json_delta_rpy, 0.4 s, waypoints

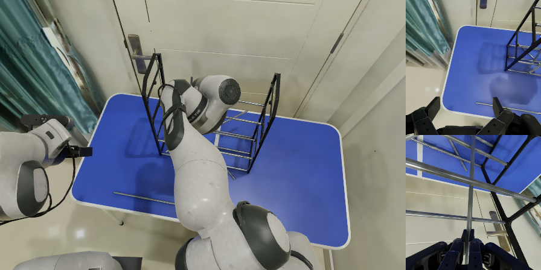R 651 11 325, 61 33 -72, -28 94 20, 8. L 345 357 376, 46 -1 -89, -1 -100 1, 89. Camera -4 -36 1130, 49 0 -87, 3 -100 2

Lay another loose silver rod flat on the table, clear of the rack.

{"right": {"position": {"x": 4.6, "y": 0.4, "z": 4.8}, "rotation": {"roll": 0.8, "pitch": -0.9, "yaw": -0.4}, "grip": 0.00}}
